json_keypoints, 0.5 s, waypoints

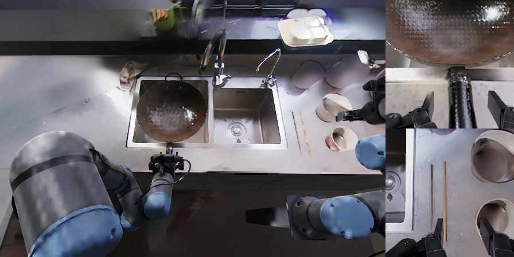R 331 -549 422, 31 0 -95, 0 -100 0, 44. L 250 118 232, 75 0 -66, 0 -100 0, 65. Camera 1 3 1085, 40 1 -92, 0 -100 -1
{"right": {"points": [294.3, -549.3, 536.3, 331.4, -516.9, 422.3, 331.3, -581.4, 422.1]}, "left": {"points": [160.4, 117.8, 311.7, 250.3, 75.7, 232.2, 250.1, 160.4, 232.1]}}

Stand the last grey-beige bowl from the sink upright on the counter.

{"right": {"points": [294.3, -549.4, 536.4, 331.4, -516.5, 422.3, 331.3, -581.8, 422.2]}, "left": {"points": [152.3, 117.8, 341.4, 241.7, 68.5, 261.3, 241.4, 167.4, 261.1]}}
